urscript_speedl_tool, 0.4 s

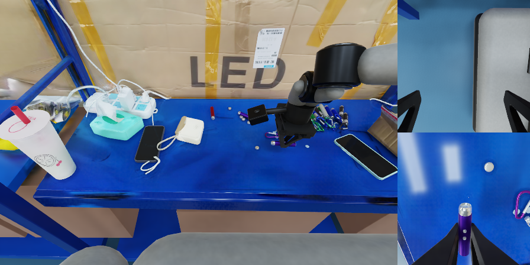R 222 394 347, 0 100 0, 9 0 100, 12. L -228 834 11, 1 96 28, 100 -1 -1, 89. Base. Camera 459, -1 71 70, 100 1 0

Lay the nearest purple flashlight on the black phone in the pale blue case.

speedl(in_tool([-0.272, 0.082, -0.014, -0.03, 0.00, -0.09]), a=5) # right
rq_move(239) # right
speedl(in_tool([0.000, 0.000, 0.000, 0.00, 0.00, 0.00]), a=5) # left
rq_move(3) # left
set_base([0.000, 0.000, 0.000])
